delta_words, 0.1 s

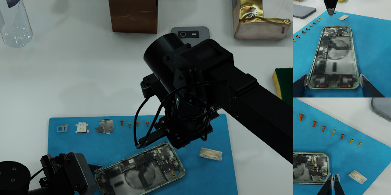R 78 811 348, -1 100 1, 88 0 48, 4. L -55 848 271, 83 41 38, 42 0 -91, 73. Camera 860, 2 88 47, 100 -2 0

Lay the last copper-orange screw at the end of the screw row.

R right 14 down 4 away 18 cw 11 close 4 L right 0 tipaway 0 close 12
